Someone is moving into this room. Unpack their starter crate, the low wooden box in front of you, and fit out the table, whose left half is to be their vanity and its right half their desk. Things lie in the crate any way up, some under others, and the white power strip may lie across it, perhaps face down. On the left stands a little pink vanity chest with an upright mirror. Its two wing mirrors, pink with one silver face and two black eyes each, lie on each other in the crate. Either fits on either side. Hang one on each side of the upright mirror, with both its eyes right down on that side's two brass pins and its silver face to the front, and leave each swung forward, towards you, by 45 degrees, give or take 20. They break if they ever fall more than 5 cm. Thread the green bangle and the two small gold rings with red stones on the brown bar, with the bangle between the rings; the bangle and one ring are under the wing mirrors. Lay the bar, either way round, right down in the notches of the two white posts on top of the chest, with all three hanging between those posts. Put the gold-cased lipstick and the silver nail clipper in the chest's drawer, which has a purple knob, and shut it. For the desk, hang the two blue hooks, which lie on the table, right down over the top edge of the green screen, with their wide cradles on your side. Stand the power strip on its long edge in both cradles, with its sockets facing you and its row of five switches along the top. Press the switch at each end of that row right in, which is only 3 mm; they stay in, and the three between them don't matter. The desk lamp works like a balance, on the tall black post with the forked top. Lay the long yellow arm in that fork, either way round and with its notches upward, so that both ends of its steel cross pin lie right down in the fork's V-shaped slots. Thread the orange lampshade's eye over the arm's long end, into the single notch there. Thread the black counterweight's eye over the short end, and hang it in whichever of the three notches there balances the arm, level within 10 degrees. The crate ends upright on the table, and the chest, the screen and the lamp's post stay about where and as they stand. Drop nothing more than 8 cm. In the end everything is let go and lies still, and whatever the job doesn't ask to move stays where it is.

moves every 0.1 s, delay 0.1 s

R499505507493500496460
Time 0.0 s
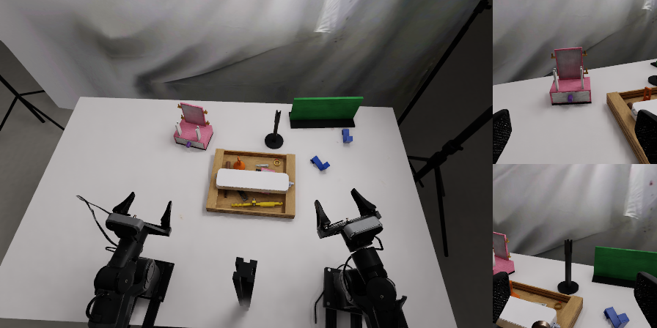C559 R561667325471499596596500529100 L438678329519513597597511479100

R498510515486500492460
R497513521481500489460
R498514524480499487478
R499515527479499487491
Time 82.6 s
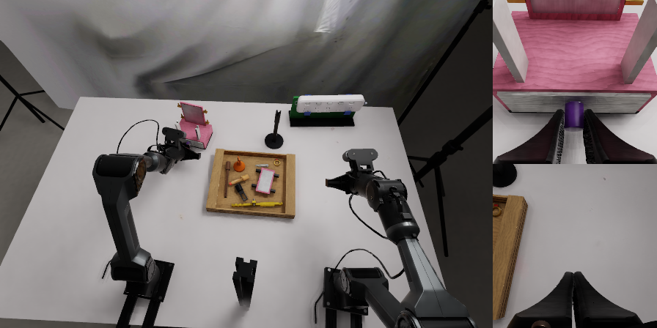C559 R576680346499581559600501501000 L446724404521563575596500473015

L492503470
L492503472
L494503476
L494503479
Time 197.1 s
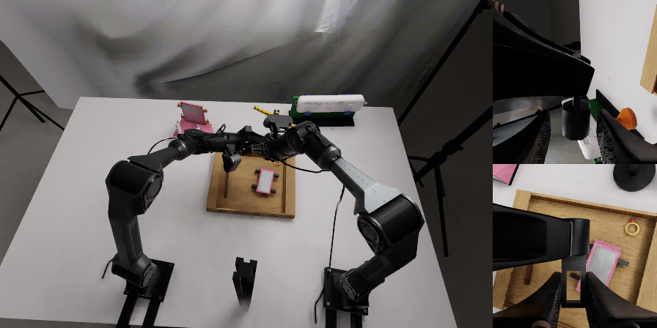C559 R519683367470589534595527514018 L519680376595528513471595509036

L507504506
L506503505
L503503505
L501502504
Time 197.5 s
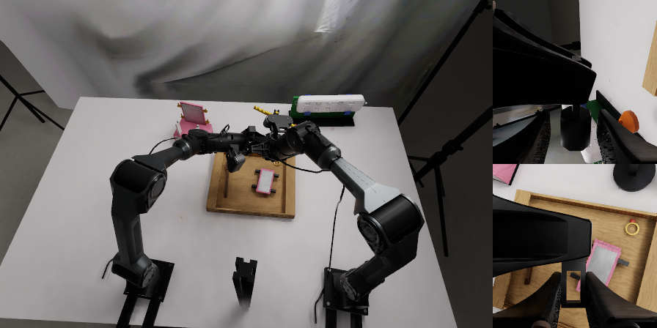C559 R519683367470589534595527514018 L521681376595528513471595509036

L499501504
L499501504
L499501504
L499501504
L499501503
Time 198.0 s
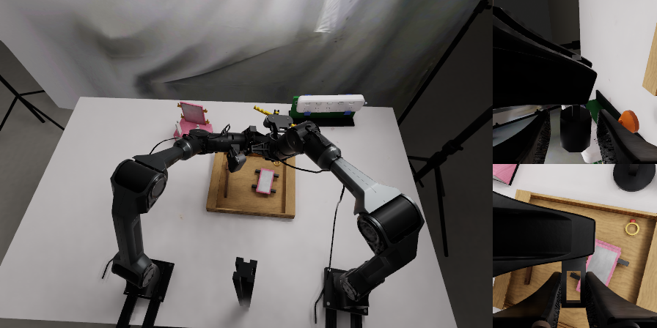C559 R519683367470589534595527514018 L522681376595528513471595508036

hold
hold
hold
hold
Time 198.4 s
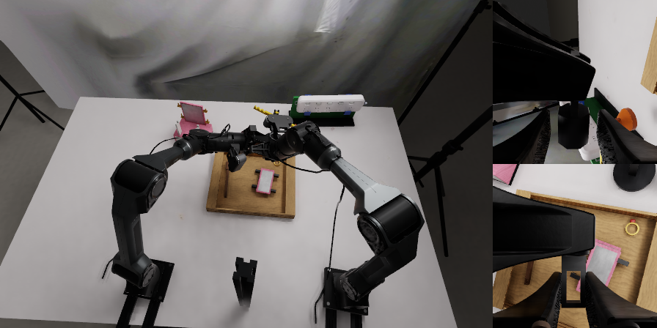C559 R519683367470589534595527514018 L521681377595529515470595507036

L500500500500500500464
L500500500500500500464
L500500500500500500479
L500500500500500500479
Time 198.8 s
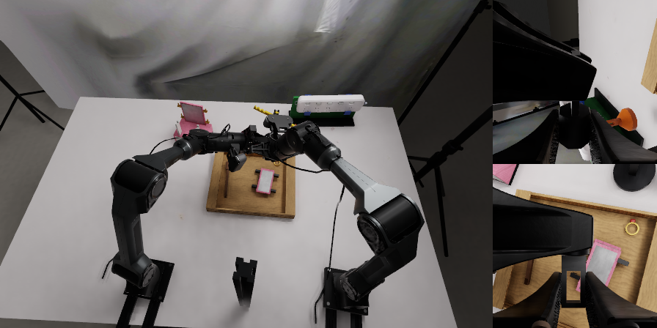C559 R519683367470589534595527514018 L521681377595528515470595507022

L500501500500500500480
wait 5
R500500500501500500514
R500500500501500500514
R500500500500500500511
L500498499
L500497499
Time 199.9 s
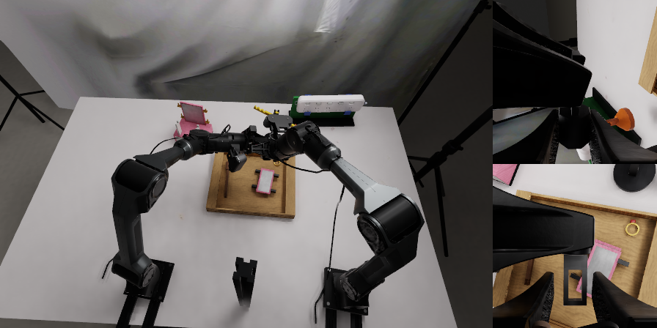C559 R519683368470589534595527514030 L521682377595529515470595507022

L500497499
R502497498 L500497499
R503493497 L500497499
R508481492 L500498499
R513469486 L500498499
R513467486 L500498499
R511475490 L496499507495497496490
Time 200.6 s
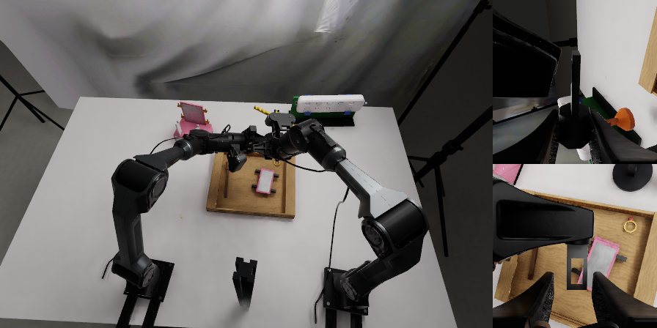C559 R521678365469589534595527515030 L521682377595529515470595507022

R509485493 L491500515490493492490
R508490495 L488501522485490488490
R507490495 L486505525482488487490
R520490493502501499500 L487507523482489488490
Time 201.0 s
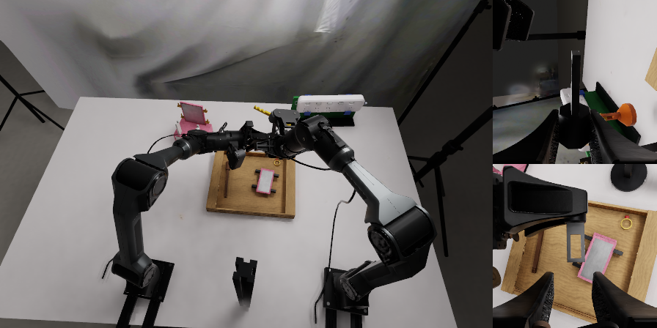C559 R522672363469589534595527515030 L520681381595523519477597496022

R534491490505503497500 L488507520484490489490
R543493487506503496500 L490507517486492490490
R545499489507504495500 L490507516487492490490
R546504491507504495500 L490507516487493490490
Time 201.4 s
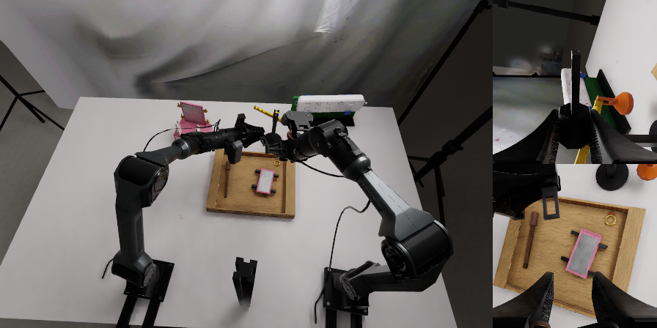C559 R531669358472588539596525514030 L517682388595516528490597479022

R547507492507504494500 L489507516487493490490
R533505496505502495500 L492506511490495493490
R532506496505502495500 L492505511490495493490
R536509495505503495500 L492505513490494492490
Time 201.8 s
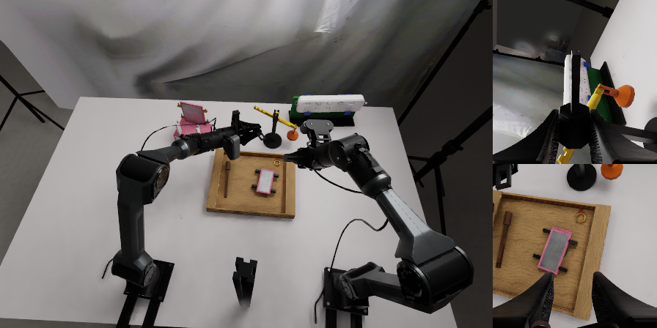C559 R544671355477587545597520511030 L514683393593512533500595468022

R543511492506504494500 L490506515488493491490
R532508495504503495500 L492506512491495493490
R532508494504503495500 L491505512491495492490
R535510493505504494500 L491505513490494491490
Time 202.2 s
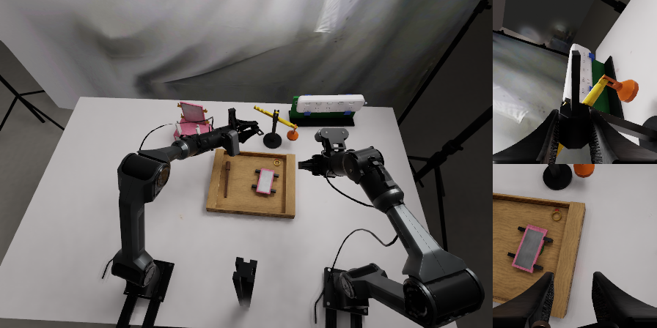C559 R554673352483585549599515509030 L512684397592509539509591459022

R542513491506505493500 L490505515489493490490
R531509494504503495500 L492504512492495493490
R531509493505503494500 L492505512492495492490
R534511491505504493500 L491504514491494491490
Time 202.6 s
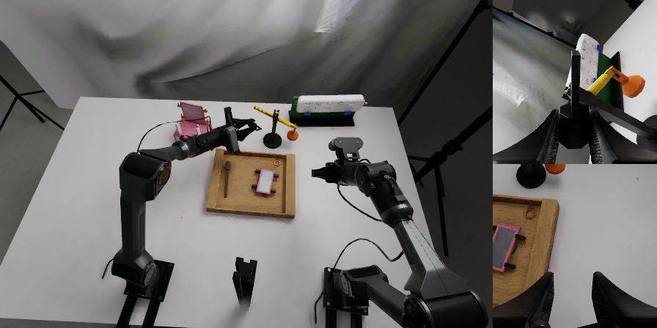C559 R565677349490584554599509505030 L510685400589506545519585451022

R540514489506506493500 L490504516489493490490
R530510492504504494500 L492503513492495492490
R517504497503502496500 L490503516491494491490
R506501500 L488504520488492489490
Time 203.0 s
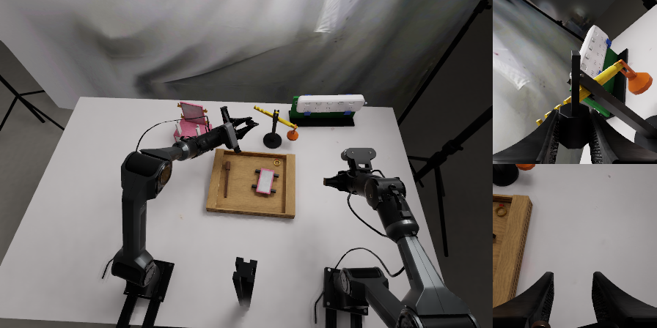C559 R575680346497582558600503500030 L508687404586504550529578444022

R504500500 L486506524485489486490
R503501500 L485507526484488485490
R503501499 L486508527484488485490
R503501500 L487509526484488485490
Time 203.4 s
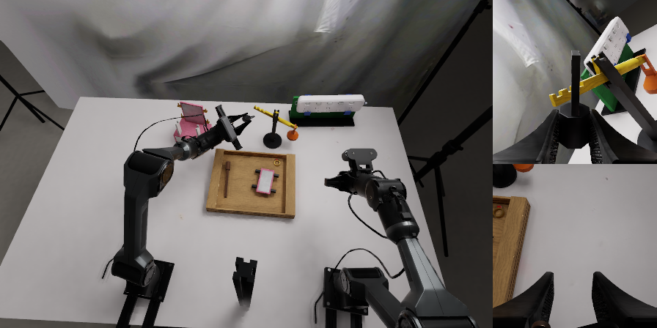C559 R575680346498581559600502500030 L505688411580501560545563437022

R502500500 L490509524484489485490
L492509523483489485490
L498508521483489485490
L504508517484490485490
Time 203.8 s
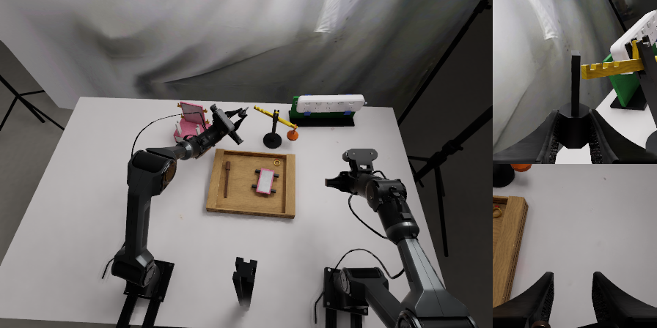C559 R576680346499581559600501500030 L501691418571502570563543435022

L506506511489493489490
L508505507492496492490
L509504505494497494490
L510503504494498494490
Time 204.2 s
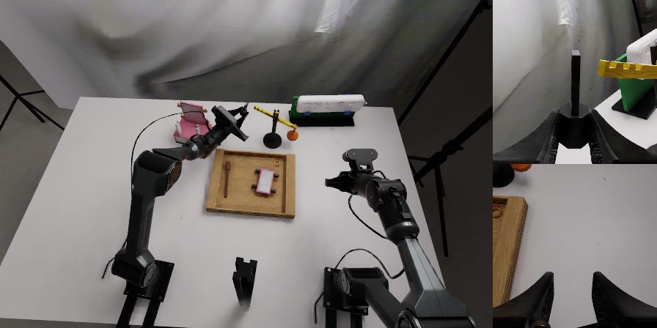C559 R576680346499581559600501500030 L502693422565504576573527437022

L510503503494498495490
L510503503494498495490
L510503503495497495490
L507502503497498496490
